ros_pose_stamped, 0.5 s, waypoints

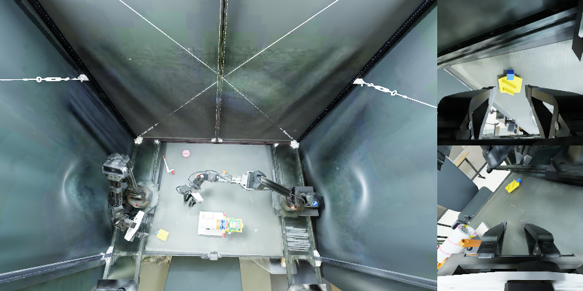R -45 173 74, -73 47 -49, 68 61 -41, 32. L -188 385 67, -17 -47 -87, 94 -35 0, 39. Camera -196 16 1252, 43 -2 -90, 1 -100 3
right_pose: {position: {x: -0.0453, y: 0.1733, z: 0.0736}, orientation: {x: -0.442, y: -0.743, z: -0.020, w: 0.502}}
right_gripper: {position: 0.0317}
left_pose: {position: {x: -0.1878, y: 0.3850, z: 0.0671}, orientation: {x: 0.794, y: 0.551, z: -0.211, w: 0.149}}
left_gripper: {position: 0.0385}

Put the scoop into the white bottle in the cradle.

right_pose: {position: {x: -0.0452, y: 0.1735, z: 0.0782}, orientation: {x: -0.439, y: -0.743, z: -0.024, w: 0.504}}
right_gripper: {position: 0.0325}
left_pose: {position: {x: -0.1955, y: 0.3559, z: 0.0163}, orientation: {x: 0.794, y: 0.550, z: -0.213, w: 0.147}}
left_gripper: {position: 0.0337}
